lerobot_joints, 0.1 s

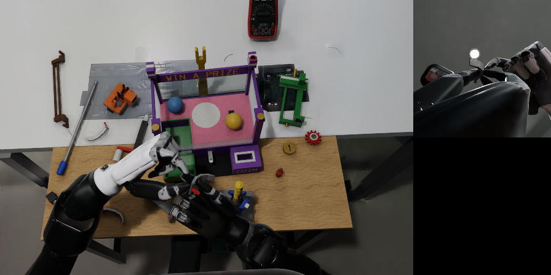R joints -24 -15 45 -19 110 -3 4, 330 21 295, 18 12 98, 57 80 -20, 4, tips -6 95 166, -6 128 174, -16 97 119, -34 98 119, -51 98 109. L joints -34 25 -18 -13 -21 -18 -25, 320 26 304, -43 -90 1, 65 -30 70, 0, tips -13 103 166, -14 134 173, 1 103 122, 22 107 121, 38 110 118. Camera 149 -7 872, 40 1 -92, -3 -100 -3
{"right_j1.pos": -24.5, "right_j2.pos": -15.0, "right_j3.pos": 45.5, "right_j4.pos": -19.5, "right_j5.pos": 110.2, "right_j6.pos": -3.4, "right_j7.pos": 4.3, "right_grip.pos": 4, "right_thumb_x.pos": -5.6, "right_thumb_y.pos": 95.3, "right_thumb_z.pos": 165.7, "right_index_x.pos": -5.6, "right_index_y.pos": 127.8, "right_index_z.pos": 173.7, "right_middle_x.pos": -16.3, "right_middle_y.pos": 96.5, "right_middle_z.pos": 119.3, "right_ring_x.pos": -33.9, "right_ring_y.pos": 97.6, "right_ring_z.pos": 119.0, "right_little_x.pos": -50.8, "right_little_y.pos": 97.8, "right_little_z.pos": 108.7, "left_j1.pos": -33.5, "left_j2.pos": 25.3, "left_j3.pos": -17.5, "left_j4.pos": -12.9, "left_j5.pos": -21.4, "left_j6.pos": -17.6, "left_j7.pos": -25.2, "left_grip.pos": 0, "left_thumb_x.pos": -12.8, "left_thumb_y.pos": 103.3, "left_thumb_z.pos": 166.4, "left_index_x.pos": -13.9, "left_index_y.pos": 133.7, "left_index_z.pos": 173.1, "left_middle_x.pos": 1.1, "left_middle_y.pos": 103.1, "left_middle_z.pos": 121.5, "left_ring_x.pos": 21.8, "left_ring_y.pos": 106.8, "left_ring_z.pos": 120.8, "left_little_x.pos": 37.6, "left_little_y.pos": 109.9, "left_little_z.pos": 117.7}

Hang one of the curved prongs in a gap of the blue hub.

{"right_j1.pos": -24.5, "right_j2.pos": -14.9, "right_j3.pos": 45.3, "right_j4.pos": -19.6, "right_j5.pos": 110.2, "right_j6.pos": -3.4, "right_j7.pos": 4.3, "right_grip.pos": 0, "right_thumb_x.pos": -5.6, "right_thumb_y.pos": 95.1, "right_thumb_z.pos": 165.8, "right_index_x.pos": -5.6, "right_index_y.pos": 127.9, "right_index_z.pos": 173.7, "right_middle_x.pos": -16.3, "right_middle_y.pos": 96.6, "right_middle_z.pos": 119.3, "right_ring_x.pos": -33.9, "right_ring_y.pos": 97.6, "right_ring_z.pos": 119.0, "right_little_x.pos": -50.8, "right_little_y.pos": 97.8, "right_little_z.pos": 108.7, "left_j1.pos": -33.5, "left_j2.pos": 25.4, "left_j3.pos": -17.2, "left_j4.pos": -13.4, "left_j5.pos": -21.5, "left_j6.pos": -17.1, "left_j7.pos": -25.2, "left_grip.pos": 28, "left_thumb_x.pos": -13.4, "left_thumb_y.pos": 96.4, "left_thumb_z.pos": 168.8, "left_index_x.pos": -14.5, "left_index_y.pos": 142.9, "left_index_z.pos": 176.1, "left_middle_x.pos": 1.1, "left_middle_y.pos": 103.1, "left_middle_z.pos": 121.5, "left_ring_x.pos": 21.8, "left_ring_y.pos": 106.8, "left_ring_z.pos": 120.8, "left_little_x.pos": 37.6, "left_little_y.pos": 109.9, "left_little_z.pos": 117.7}
